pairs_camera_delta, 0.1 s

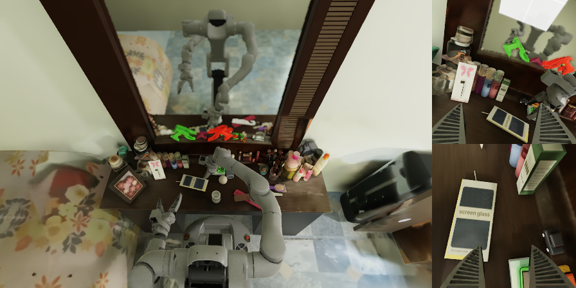R -70 193 1561, -30 41 86, 16 -87 47, 78. L -259 304 1271, 6 -59 80, 93 -26 -25, 119. Camera 1468, -2 -56 -83

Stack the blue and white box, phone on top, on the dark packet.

R: position x=+49 y=-24 z=+7 rotation rx=+2.9 ry=-1.0 rz=-2.4 grip=+1 | L: grip=-1
